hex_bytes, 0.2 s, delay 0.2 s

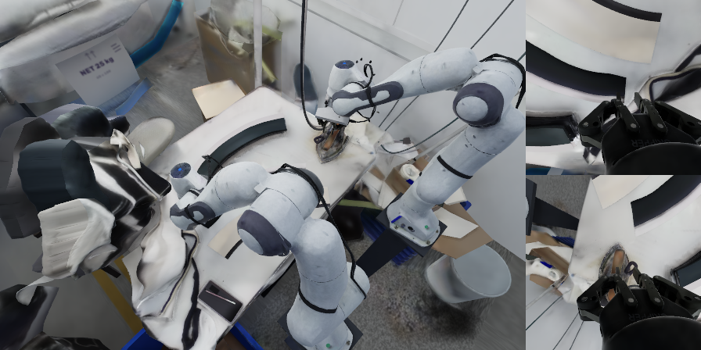R 301 955 891, 2 100 -3, -93 3 36, 35. L -264 1068 506, 1 100 0, -48 0 -88, 35. Camera 1139, 0 83 56, 100 0 0

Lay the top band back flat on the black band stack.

90386880F7EF7FE7989AD8008008008008008009A1
